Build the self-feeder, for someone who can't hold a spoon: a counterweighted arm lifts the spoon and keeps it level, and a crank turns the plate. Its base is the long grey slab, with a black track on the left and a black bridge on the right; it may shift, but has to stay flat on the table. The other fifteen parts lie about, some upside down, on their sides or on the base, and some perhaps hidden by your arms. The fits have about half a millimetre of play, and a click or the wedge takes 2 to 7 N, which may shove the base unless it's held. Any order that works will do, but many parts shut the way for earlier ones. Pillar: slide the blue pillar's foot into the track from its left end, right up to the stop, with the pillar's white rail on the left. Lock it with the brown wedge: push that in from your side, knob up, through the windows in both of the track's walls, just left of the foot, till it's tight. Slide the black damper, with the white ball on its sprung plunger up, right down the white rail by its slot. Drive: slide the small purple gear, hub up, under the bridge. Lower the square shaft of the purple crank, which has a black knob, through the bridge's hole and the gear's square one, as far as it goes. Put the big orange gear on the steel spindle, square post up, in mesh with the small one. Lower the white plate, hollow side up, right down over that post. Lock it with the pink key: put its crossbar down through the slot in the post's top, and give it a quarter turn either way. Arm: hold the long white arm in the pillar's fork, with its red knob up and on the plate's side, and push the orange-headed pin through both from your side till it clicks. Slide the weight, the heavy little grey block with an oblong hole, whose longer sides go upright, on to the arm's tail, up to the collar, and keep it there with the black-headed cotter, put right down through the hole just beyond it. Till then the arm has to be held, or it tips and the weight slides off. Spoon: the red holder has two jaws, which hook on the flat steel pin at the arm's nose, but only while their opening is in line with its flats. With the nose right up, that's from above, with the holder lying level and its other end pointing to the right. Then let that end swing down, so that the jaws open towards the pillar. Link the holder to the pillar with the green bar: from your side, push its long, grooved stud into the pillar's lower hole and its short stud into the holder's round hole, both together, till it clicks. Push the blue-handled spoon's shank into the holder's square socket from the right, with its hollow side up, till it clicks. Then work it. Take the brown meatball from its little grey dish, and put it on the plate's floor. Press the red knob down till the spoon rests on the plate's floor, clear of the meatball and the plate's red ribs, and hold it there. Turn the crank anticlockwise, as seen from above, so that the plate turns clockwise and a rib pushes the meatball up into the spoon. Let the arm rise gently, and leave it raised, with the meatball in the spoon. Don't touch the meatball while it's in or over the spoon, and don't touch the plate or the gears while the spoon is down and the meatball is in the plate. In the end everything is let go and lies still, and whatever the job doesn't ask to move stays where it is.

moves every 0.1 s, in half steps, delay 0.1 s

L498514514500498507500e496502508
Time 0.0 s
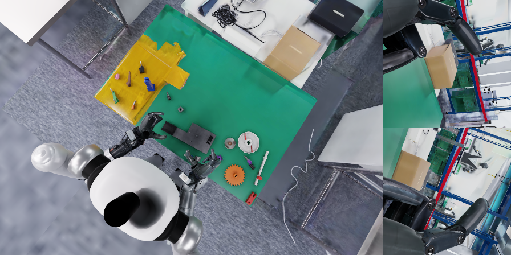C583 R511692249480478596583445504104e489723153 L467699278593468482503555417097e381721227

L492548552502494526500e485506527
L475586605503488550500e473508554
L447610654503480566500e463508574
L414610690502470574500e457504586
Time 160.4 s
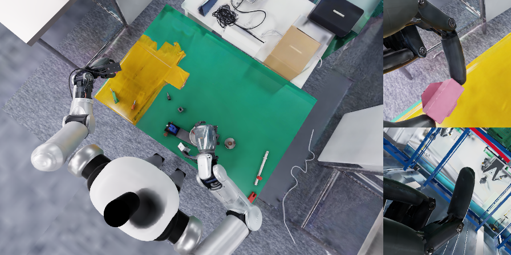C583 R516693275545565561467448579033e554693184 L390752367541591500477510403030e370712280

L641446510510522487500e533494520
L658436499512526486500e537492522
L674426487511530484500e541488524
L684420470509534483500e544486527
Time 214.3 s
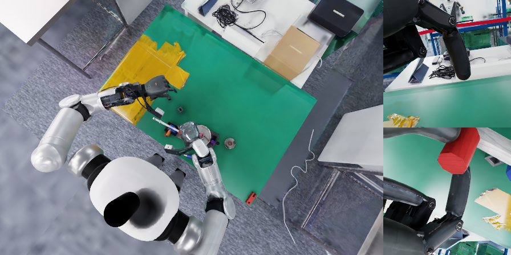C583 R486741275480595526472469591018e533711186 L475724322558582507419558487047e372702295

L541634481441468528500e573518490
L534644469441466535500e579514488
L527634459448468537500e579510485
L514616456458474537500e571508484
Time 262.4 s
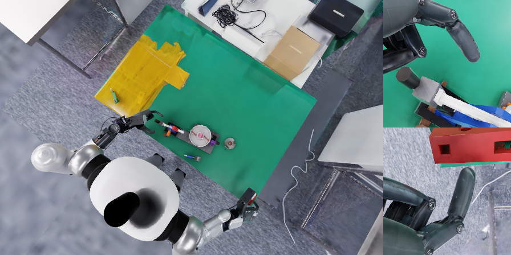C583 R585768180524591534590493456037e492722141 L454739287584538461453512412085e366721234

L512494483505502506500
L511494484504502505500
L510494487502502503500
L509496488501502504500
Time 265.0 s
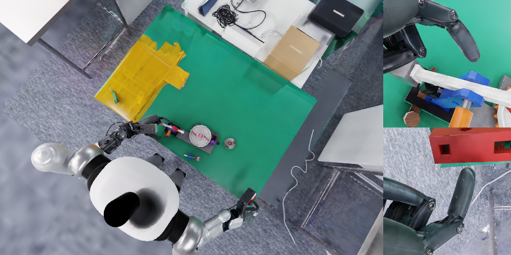C583 R585768180524591534590493456037e492722141 L464740279577550460447514416085e370721233

L509504498
L512504499
L513504497
L512502499
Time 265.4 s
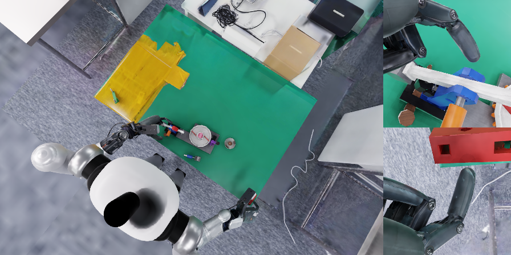C583 R585768180524591534590493456037e492722141 L466741278577550460447514416086e372722233

L509502498
L509502498499498498489
L509504498499498498489
L509504498499500498495
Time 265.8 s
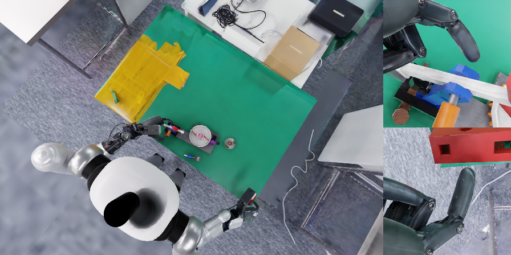C583 R585768180524591534590493456037e492722141 L467742278577550461448514416082e374722233

L509502498
L510502500
L510502500e499502511
L507502500e496502511
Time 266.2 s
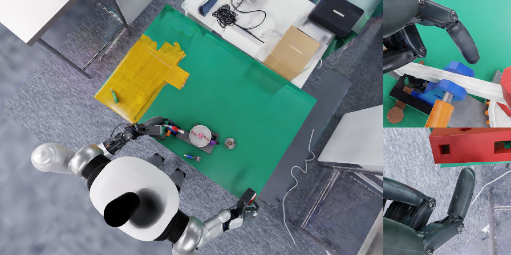C583 R585768180524591534590493456037e492722141 L469743278577549460448514416079e375722233

L502504499500500500489
L500502500500498500489
L502502503502498499484
L504502505502500499489
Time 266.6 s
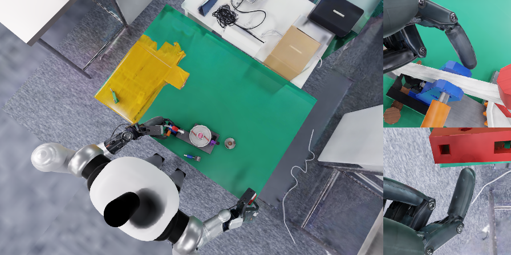C583 R585768180524591534590493456037e492722141 L470743278578549461448514415065e374722234

L504502505
L502502503502500499484
L501502502502500499484
L500502503501500502484
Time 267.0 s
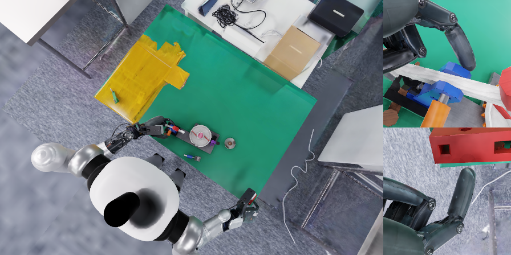C583 R585768180524591534590493456037e492722141 L470743278578549461448515416062e375722235

hold
hold
hold
hold
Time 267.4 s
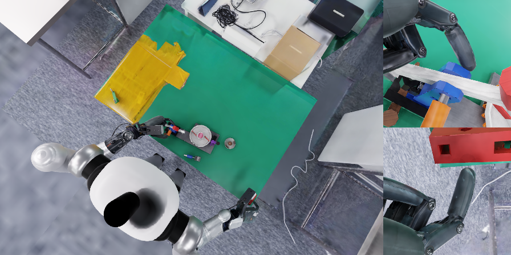C583 R585768180524591534590493456037e492722141 L471743278578549461448515416062e375722235

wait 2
L500500500500500500514
L500500500500500500513
L498500501500500500510
L500500500
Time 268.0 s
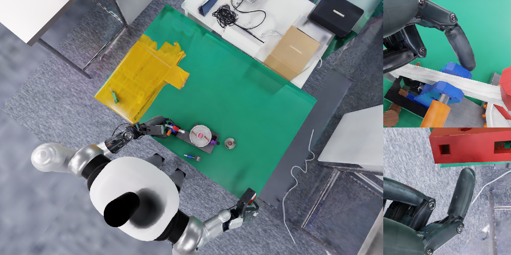C583 R585768180524591534590493456037e492722141 L470744278578549461448515416065e375722235

hold
hold
L500498500500500500485
L500498500500500500485
L500498500500500500493
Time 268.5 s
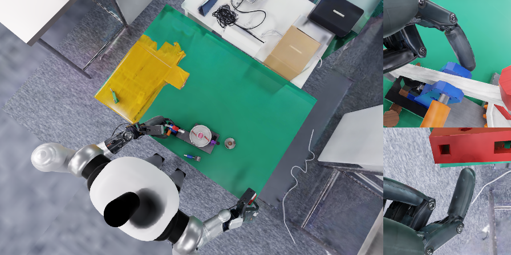C583 R585768180524591534590493456037e492722141 L470744278578550461448515416060e375722235

hold
hold
hold
hold
L500500500500500500478
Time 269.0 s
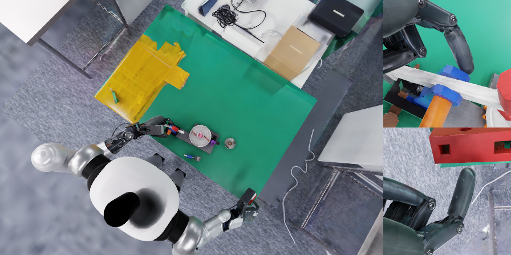C583 R585768180524591534590493456037e492722141 L470744278578550461448515416055e375722235

L500500500500500500478
L500500500500500500482
L500500500500500500482
L500500500500500500482
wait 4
L500500500500500500522
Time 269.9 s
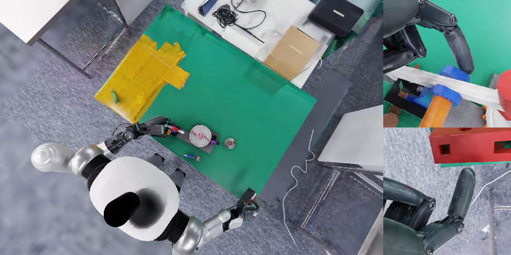C583 R585768180524591534590493456037e492722141 L470744278578550461448515416054e375722235

L500500500500500500522
L500500500500500500514
hold
hold
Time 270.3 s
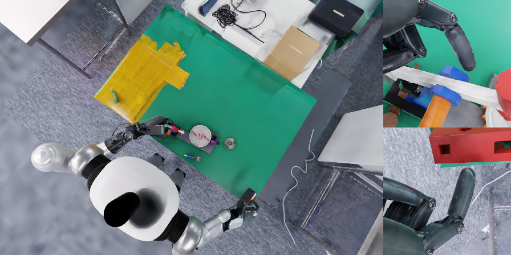C583 R585768180524591534590493456037e492722141 L470743278578549461448515416067e375722235

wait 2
L494492502
L488482504
L484476505
L484478505
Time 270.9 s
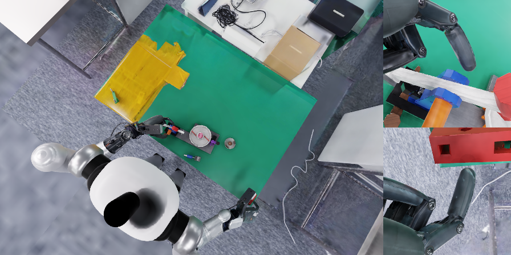C583 R585768180524591534590493456037e492722141 L469741279578549461448515416067e374722235

L482478506
L482478506
L489480506512508499500
L494482505522518496500
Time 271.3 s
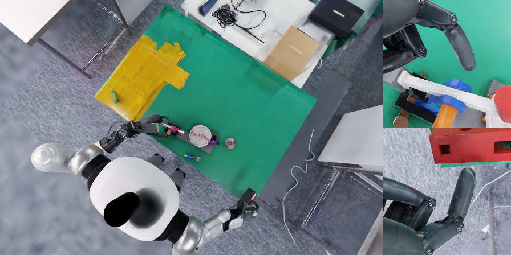C583 R585768180524591534590493456037e492722141 L466736280577550461447516417067e371722236

L498480507526522495500
L499482508529522495500
L500482507529522495500
L500482507528522496500
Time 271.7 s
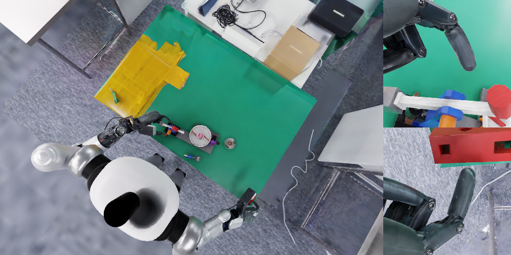C583 R585768180524591534590493456037e492722141 L465732281573554459437533430067e368722244

L500480507528522496500
L500480507528522496500
L502482506528522496500
L502484506529522495500
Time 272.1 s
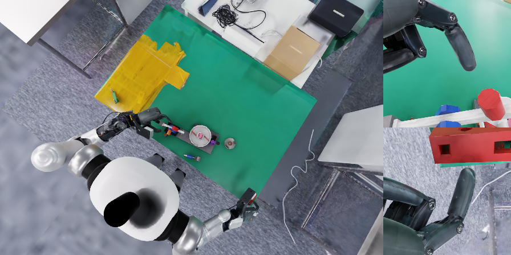C583 R585768180524591534590493456037e492722141 L466728282569560459428547449067e366721253

L504486505529522495500
L504488505528522496500
L502492503516514498500
L502498503504504499500
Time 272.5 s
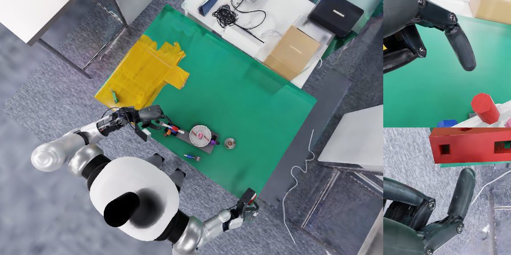C583 R585768180524591534590493456037e492722141 L466726283564566461423557470067e365719261

hold
hold
hold
hold
R500510493501500502513
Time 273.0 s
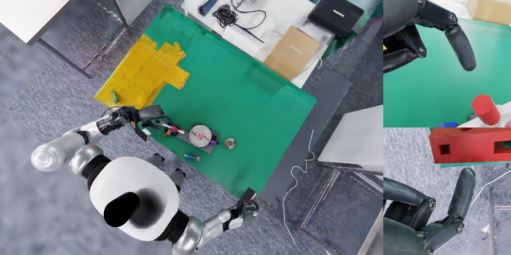C583 R585768180524591534590493456037e492722141 L466726283564566461423557471067e366719262

R497520487501500502513
R499514488500500500508
R499514488
R500516487
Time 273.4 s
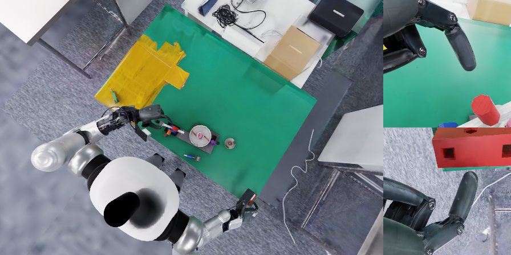C583 R585771178523591534590493457047e492722141 L466726283564566461423557471067e366719262

R499516488
R499514488501500502489e498502507
R499514488501500502489e498502507
R497516490
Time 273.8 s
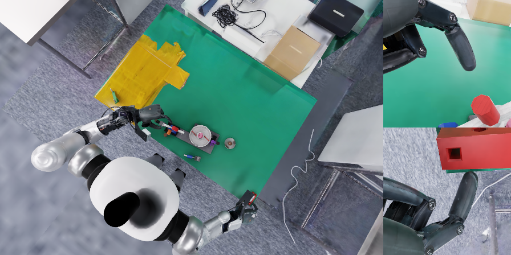C583 R584773176523591535590494457044e492722141 L466726283564566461423557471067e366719262

R498510494
R502506499500502500490
R503504500500502500490
R501502502500500500484
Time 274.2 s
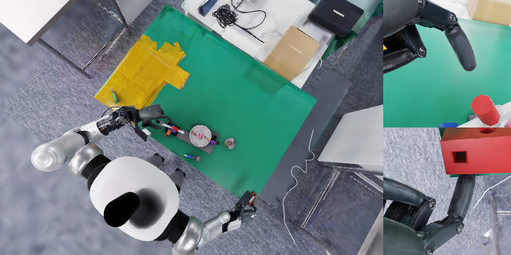C583 R584775175523591535590494456032e492722141 L466726283564566461423557471067e366719262

R500502500500500500489
R500502500500500500494
R500502500500500500494
R500500500500500500494
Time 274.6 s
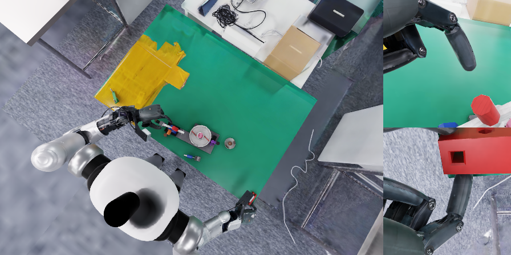C583 R584775175523591535590494456026e492722141 L466726283564566461423557471067e366719262

R500488500500500500504
R500476500
R499470498
R499470498
R499482498
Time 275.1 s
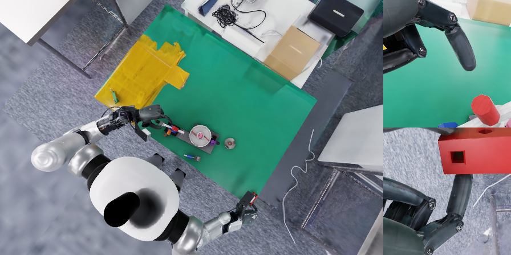C583 R584771175523591535590494456026e491721141 L466726283564566461423557471067e366719262

R500494500
hold
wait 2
R499498516503496500500e504500502
R496486564507484500500e512504509
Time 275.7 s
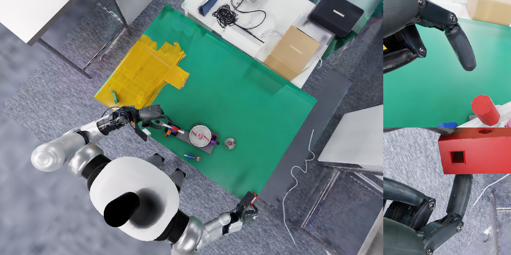C583 R584770176523591535590494456026e491721141 L466726283564566461423557471067e366719262

R490466631514464499500e525508519
R477442687520448497500e538510529
R455420721522436493500e546512537
R425400737523424490500e554510544
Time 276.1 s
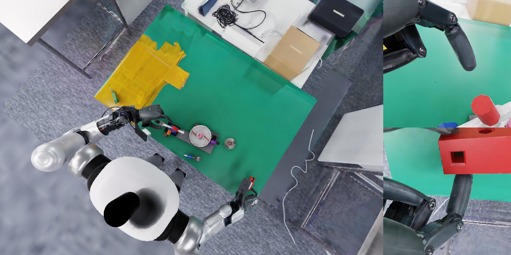C583 R580762204511587549598497482026e496723145 L466726283564566461423557471067e366719262

R391384732521414489500e561506549
R361376710519410485500e563502550
R337378678514410482500e565498551
R324390635509412478500e563494550
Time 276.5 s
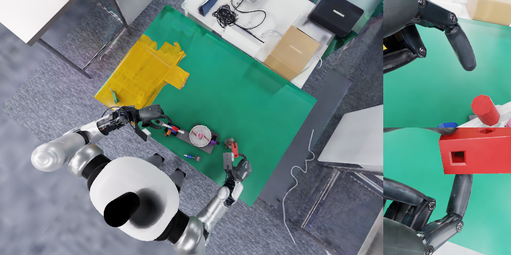C583 R555740248483580558591489541026e507724154 L466726283564566461423557471067e366719262

R321408592506414475500e558490546
R332430553502422476500e554488541
R354452524499432476500e548486536
R384470503499444478500e539486528
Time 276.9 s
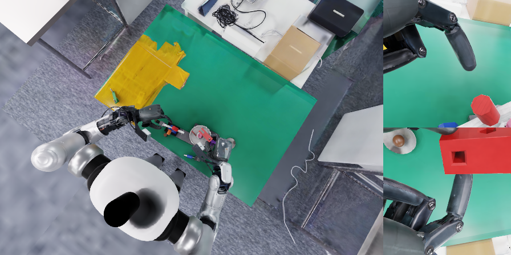C583 R520724265465583544550477583026e518722162 L466726283564566461423557471067e366719262

R417484493498460484500e529490521
R452492494497476490500e518492514
R480496497499490496500e509496505
R497498500
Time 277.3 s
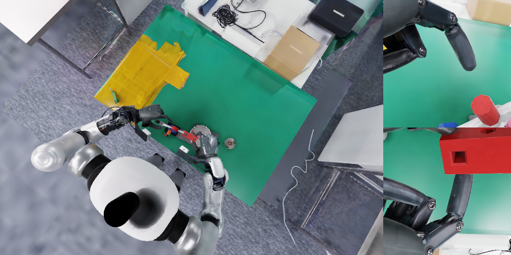C583 R505721264464587534526475593026e523720166 L466726283564566461423557471067e366719262

hold
hold
hold
R496502501
R494506502
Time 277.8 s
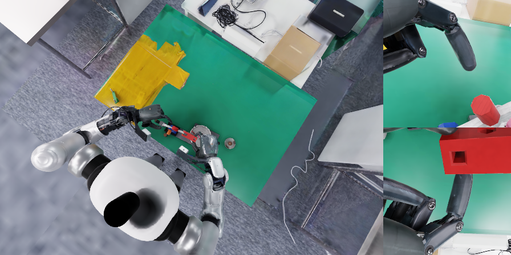C583 R505721264464587534526474593026e524720166 L466726283564566461423557471067e366719262

R495508504
R495508504
R492506503
R492506503
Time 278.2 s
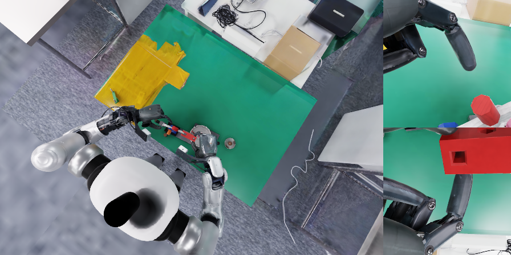C583 R504722265464587534526474593026e524720167 L466726283564566461423557471067e366719262

R494508502
R495508504
R494508502
R494506502
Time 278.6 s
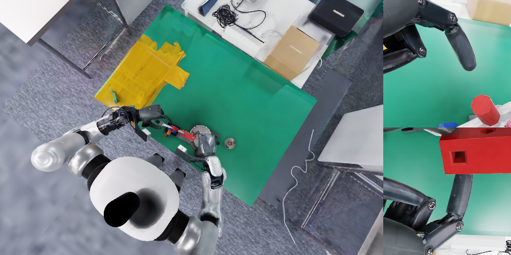C583 R503724265464587534526474593026e523720167 L466726283564566461423557471067e366719262

R494506502
R495508504
R495508504
R496506501
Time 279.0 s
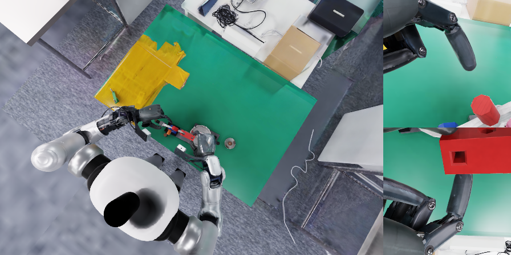C583 R502725266464587534526474593026e522721167 L466726283564566461423557471067e366719262

R496504501
hold
hold
hold
